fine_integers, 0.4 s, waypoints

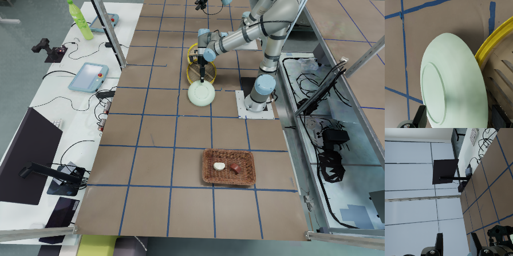R 436 -97 422, 53 82 -21, -11 -18 -98, 35. L 385 240 95, 0 59 -81, 0 -81 -59, 77. Camera 447 1126 1014, 0 -48 -88, -100 -3 2
43635,-9683,42185,-17289,5093,-4114,3533,38509,24040,9527,-25086,-21,-4,7720

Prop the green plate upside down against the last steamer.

43628,-9675,42165,-17295,5091,-4118,3574,37968,22351,14457,-25638,-15,29,7858
